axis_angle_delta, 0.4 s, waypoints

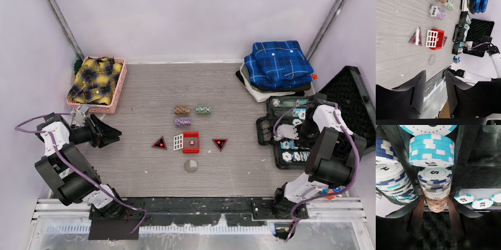R 246 -467 67, -3 -17 -99, 100 -4 -2, 37. L 244 304 159, 53 -71 -46, 19 -44 88, 33. Camera -179 21 955, 50 2 -87, 0 -100 -2

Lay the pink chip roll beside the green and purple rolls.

right position: -0.1 0.1 3.6; rotation: 0.61 0.79 0.01 0.2; gripper: 2.6
left position: 0.0 0.0 0.0; rotation: -0.57 -0.22 -0.79 0.1; gripper: 3.4
